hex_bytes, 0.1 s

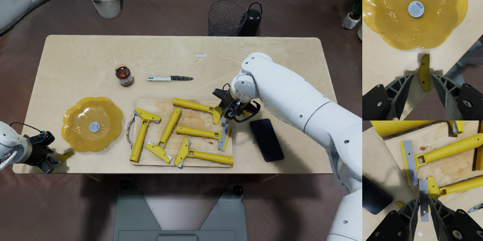R 178 777 357, -9 100 4, -89 -10 44, 17. L -413 818 196, 13 98 12, 68 0 -73, 39. Camera 851, 2 93 38, 100 -2 0

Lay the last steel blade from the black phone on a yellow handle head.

7FC814809800800800D697FB80381080080080081E
